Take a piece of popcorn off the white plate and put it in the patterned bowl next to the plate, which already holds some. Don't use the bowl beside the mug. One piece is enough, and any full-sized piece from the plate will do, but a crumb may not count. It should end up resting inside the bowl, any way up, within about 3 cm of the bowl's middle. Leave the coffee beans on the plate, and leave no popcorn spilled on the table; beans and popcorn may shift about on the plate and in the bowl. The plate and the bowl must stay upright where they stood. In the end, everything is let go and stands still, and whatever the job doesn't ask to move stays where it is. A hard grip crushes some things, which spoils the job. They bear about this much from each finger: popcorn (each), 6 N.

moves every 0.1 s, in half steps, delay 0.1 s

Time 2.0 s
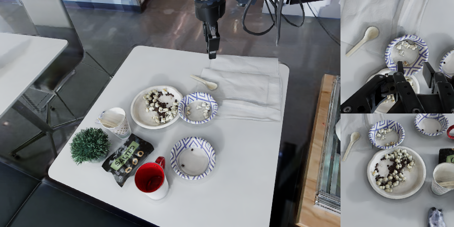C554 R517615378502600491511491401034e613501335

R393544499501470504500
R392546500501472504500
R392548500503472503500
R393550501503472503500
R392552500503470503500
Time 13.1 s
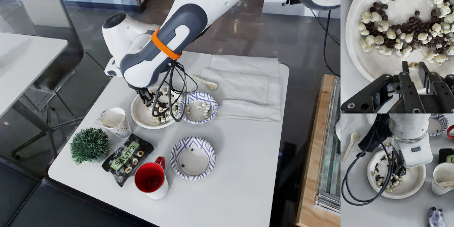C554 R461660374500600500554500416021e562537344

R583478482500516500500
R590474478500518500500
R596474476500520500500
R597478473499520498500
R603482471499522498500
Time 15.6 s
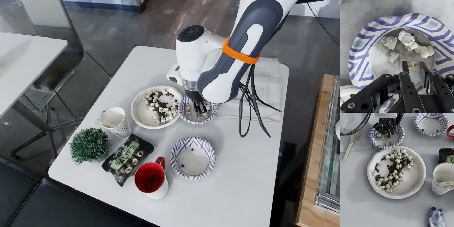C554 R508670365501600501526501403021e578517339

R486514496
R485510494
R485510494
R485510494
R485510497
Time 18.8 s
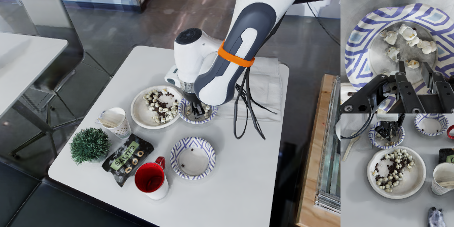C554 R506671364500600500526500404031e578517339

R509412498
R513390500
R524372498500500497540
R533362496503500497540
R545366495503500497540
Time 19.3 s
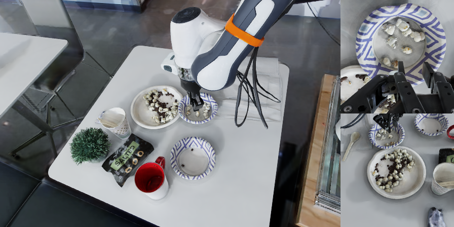C554 R506653363499600498527498404043e589510337

R551374493504502499540
R551398493504502499536
R548420492506504498527
R535452495505504496516
R523476500505504496507
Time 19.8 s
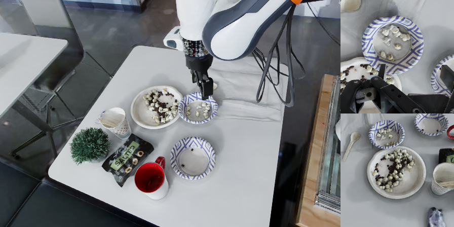C554 R512634361499600497528498404088e605502334

R514492504505504496500
R508502507505504496500
R506502508506504498500
R503500507506504498500
R501500507506504498500
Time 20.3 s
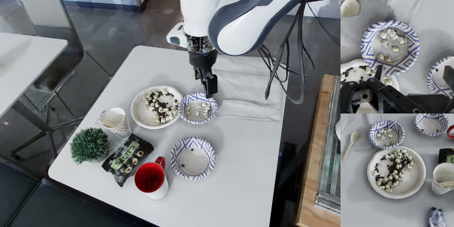C554 R514633361500600499527499404088e608501333

R500498503
R498498501
hold
hold
hold
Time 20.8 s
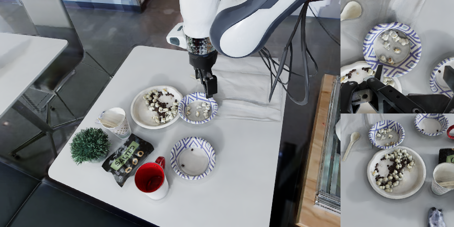C554 R514633362500600500526500403088e608501333

hold
hold
hold
hold
hold
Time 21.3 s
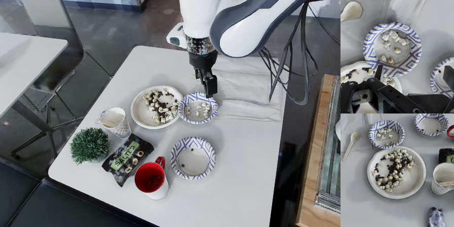C554 R514633362500600500526500403088e608501333

hold
hold
hold
hold
hold
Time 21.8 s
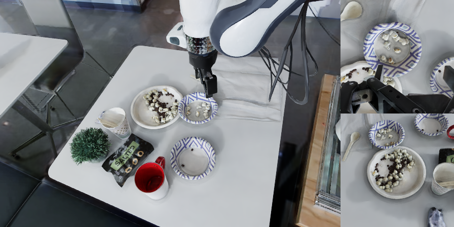C554 R514633362500600500526500403088e608501333

hold
hold
hold
hold
hold
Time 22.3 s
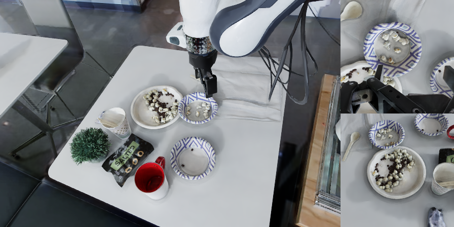C554 R514633362500600500526500403088e608501333

done
